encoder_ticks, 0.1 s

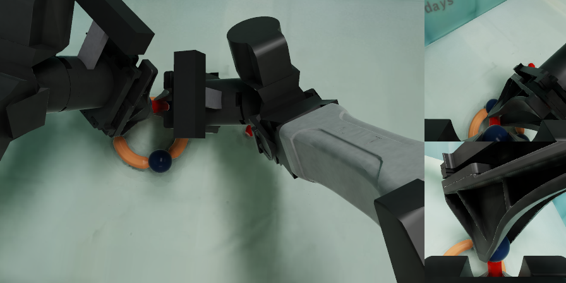R joints 31 105 47 19 -51 -49, 300 75 48, 3 92 -39, 96 8 27, 15. L joints -13 78 47 -24 25 20, 286 103 90, 42 -54 -73, -69 -71 13, 30. Camera 85 -15 649, 28 3 -96, 9 -100 0
2397,3238,2588,2260,1469,1492,15,1902,2930,2586,1773,2337,2276,30

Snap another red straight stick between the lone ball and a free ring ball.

2378,3252,2569,2343,1432,1511,0,1913,2919,2609,1738,2345,2284,0
